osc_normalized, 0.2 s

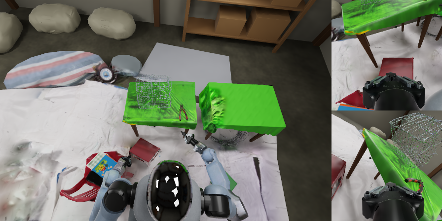R 490 -93 486, 68 65 -34, 70 -44 57, 0. L 267 287 477, 63 -15 -76, -37 -92 -13, 0. Camera -4 18 1773, 47 2 -88, 7 -100 1

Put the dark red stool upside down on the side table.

[-0.049, 0.096, -0.133, -0.135, -0.033, 0.167, 1.00, -0.033, -0.044, -0.129, 0.041, 0.048, -0.022, 1.00]
